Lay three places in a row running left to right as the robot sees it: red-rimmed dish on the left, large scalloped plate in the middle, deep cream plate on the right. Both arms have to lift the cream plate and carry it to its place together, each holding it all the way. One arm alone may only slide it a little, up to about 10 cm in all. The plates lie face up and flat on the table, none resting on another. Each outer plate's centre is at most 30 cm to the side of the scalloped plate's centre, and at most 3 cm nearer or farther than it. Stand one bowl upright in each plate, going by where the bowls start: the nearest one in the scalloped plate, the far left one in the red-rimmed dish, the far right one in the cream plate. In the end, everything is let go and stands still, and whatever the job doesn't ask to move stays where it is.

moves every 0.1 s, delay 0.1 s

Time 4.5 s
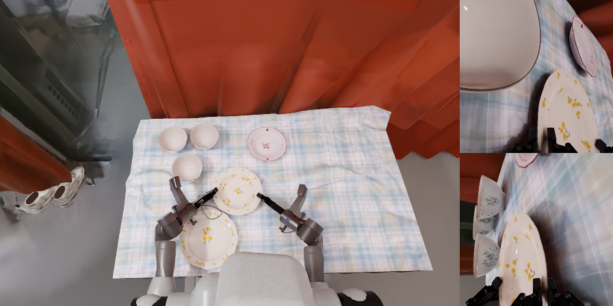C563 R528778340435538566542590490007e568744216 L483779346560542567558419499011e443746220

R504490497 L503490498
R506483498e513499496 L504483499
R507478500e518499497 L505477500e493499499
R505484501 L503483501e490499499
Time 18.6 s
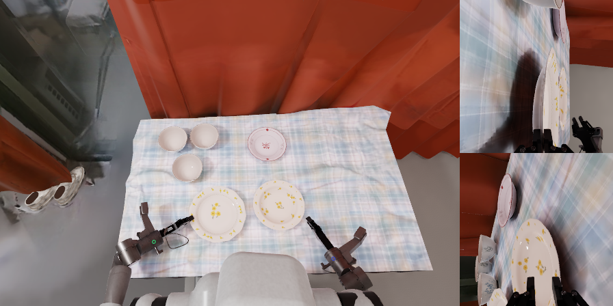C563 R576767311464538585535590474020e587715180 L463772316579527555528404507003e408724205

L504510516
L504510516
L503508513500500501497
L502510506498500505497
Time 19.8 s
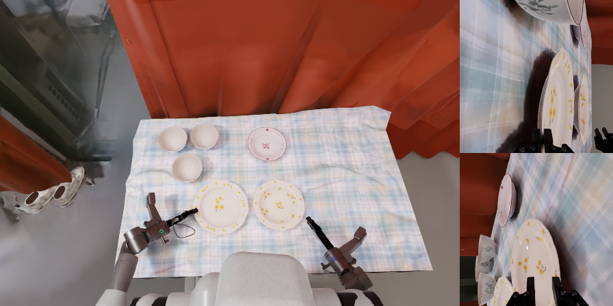C563 R576767311464538585535590474020e587715180 L465779323574540553542410509011e407726211

L498508497499500502511
L498508498
L498507498
L498507498
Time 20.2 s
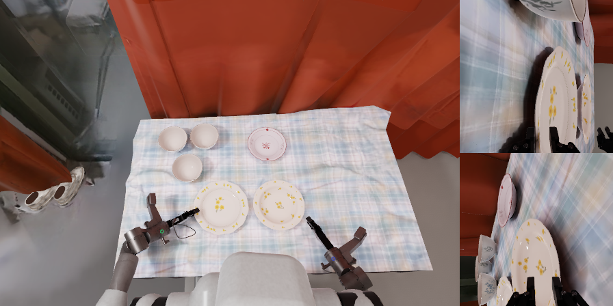C563 R576767311464538585535590474020e587715180 L465780322574541553543410509017e407726211

L498506498
L499504499
L500502499
hold
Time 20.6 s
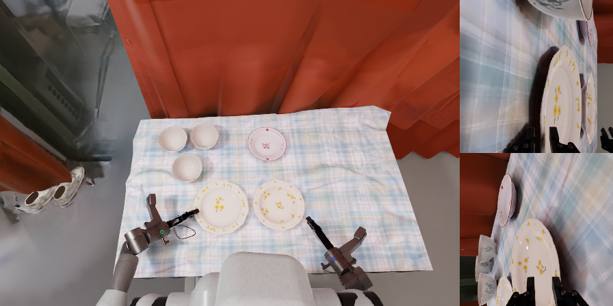C563 R576767311464538585535590474020e587715180 L464781322574542553544411510017e406725210

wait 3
L487494497
L473488493
L477490495
L495484502499498500500
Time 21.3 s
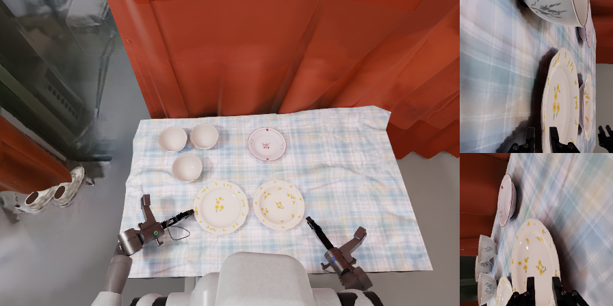C563 R576767311464538585535590474020e587715180 L457778321573542553544411510017e405724209

L508472508499497499500
L516472516501497499500
L521479521501497500500
L525484525500496499500
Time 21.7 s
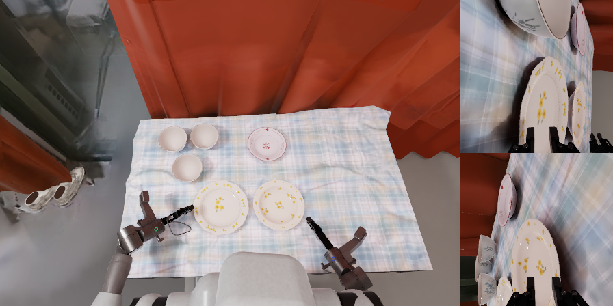C563 R576767311464538585535590474020e587715180 L462770326570543556543411515017e406725211

L527486526500496499500
L527490526500497499500
L528491527501497499500
L527494527501496499500
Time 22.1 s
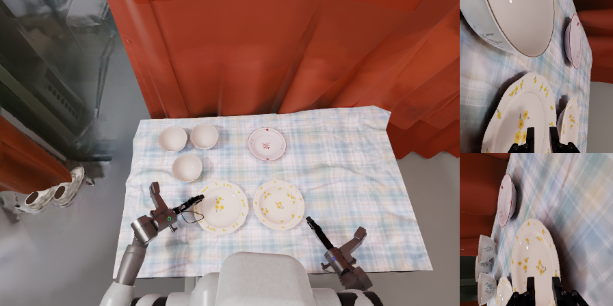C563 R576767311464538585535590474020e587715180 L473767336567544560542411518017e411732218

L527496527500496499500
L527497527500497499500
L527496527500497498500
L526497527500496499500
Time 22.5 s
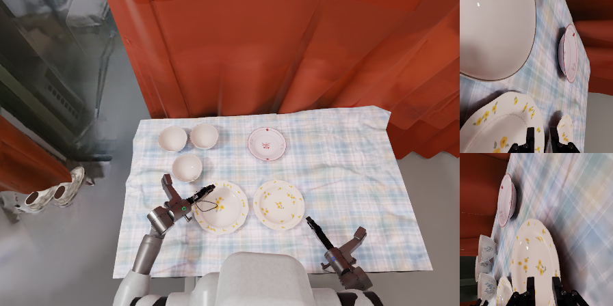C563 R576767311464538585535590474020e587715180 L485766348563544564540411522017e420740228

L526498527500496499500
L527498526500496499500
L527499526499496499500
L528499526499497499500
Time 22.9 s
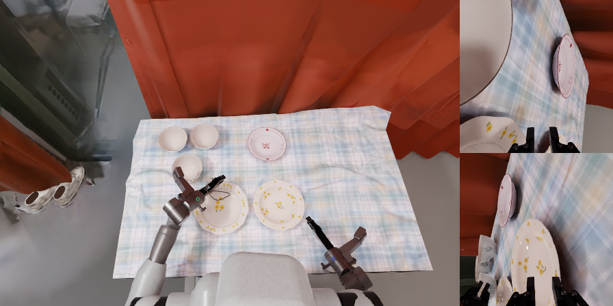C563 R576767311464538585535590474020e587715180 L496767358559544567538411525017e430744238

L526499527500497499500
L526500527500496499500
L526502527499496499500
L527503526499497499500
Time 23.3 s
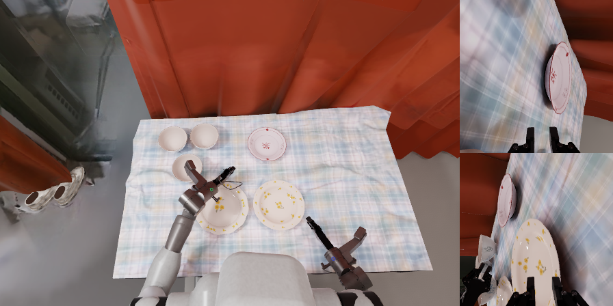C563 R576767311464538585535590474020e587715180 L505767367556544570535411528017e439746246

L526503526500496500500
L516501515
L515501513500499499500
L514504517499498499500e505495519
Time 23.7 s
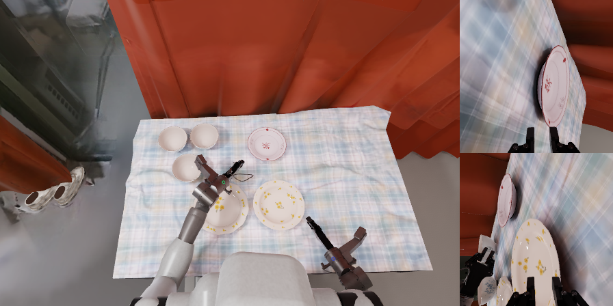C563 R576767311464538585535590474020e587715180 L512769374553545572534411530017e446745253

L517503516500498499500e503494520
L509501510
L507502507
L507502509
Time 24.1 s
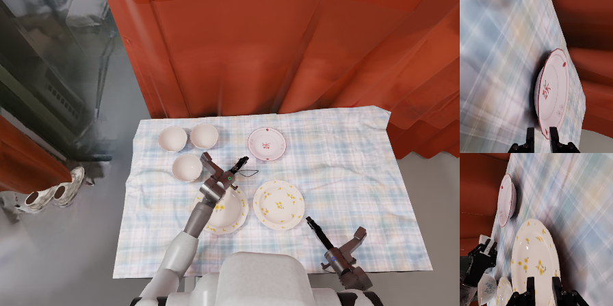C563 R576767311464538585535590474020e587715180 L517770379552545573533411531017e448744259

L508502508
L506501507500499500500e495495512
L505501506e492495512
L504501506
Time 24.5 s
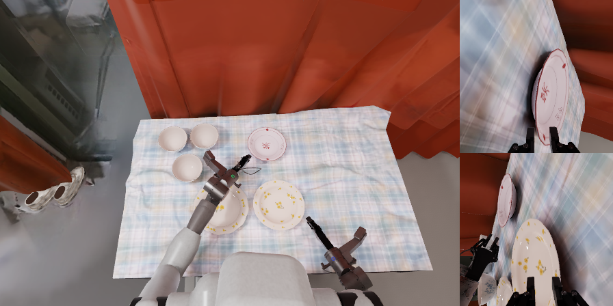C563 R576767311464538585535590474020e587715180 L520772381551545573533411531017e448743262

L504501506
L504501506
L503500504
L501500502e494497506
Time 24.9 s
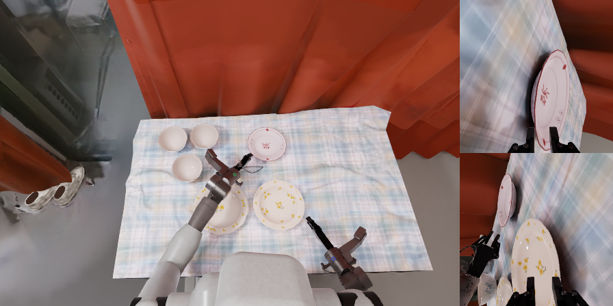C563 R576767311464538585535590474020e587715180 L522772383551545573533411532017e448742265

L501499502e493497506
L499500502
hold
L498499501
